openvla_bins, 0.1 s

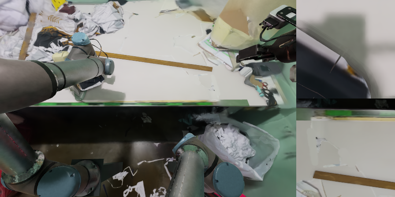R 347 -135 442, -3 -6 100, -100 1 -3, 87. L -328 -154 893, -2 42 91, 77 -58 28, 10. Camera 771, 2 -42 -91

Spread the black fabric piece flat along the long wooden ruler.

128 128 128 128 128 128 255 136 127 126 128 128 128 1
